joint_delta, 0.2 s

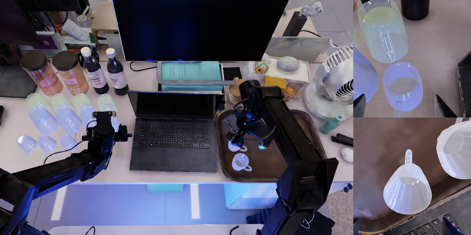R joints 4 107 92 -70 -1 131, 370 -271 102, 4 1 -100, -80 59 -2, 74. L joints -24 95 41 21 -24 -13, 416 192 69, 84 5 -54, 6 -100 -1, 63. Camera -4 -29 847, 51 -3 -86, -1 -100 2

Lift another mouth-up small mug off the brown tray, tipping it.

R495509506473503505501 L494478492478492490501
